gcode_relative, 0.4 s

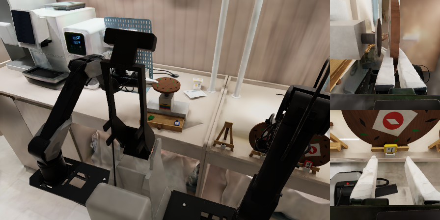R 288 -395 85, 63 -4 -78, -6 -100 0, 42. L 479 117 180, 20 -98 -5, -2 -5 100, 11. Camera -317 -201 652, 76 26 -59, 32 -95 0

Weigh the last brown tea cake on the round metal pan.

T1 G91 G1 X22.4 Y77.0 Z11.4 A-15.9 B-3.7 C6.3 S42.2
T2 G91 G1 X-0.3 Y0.4 Z-15.6 A-0.3 B-0.1 C-0.2 S50.4
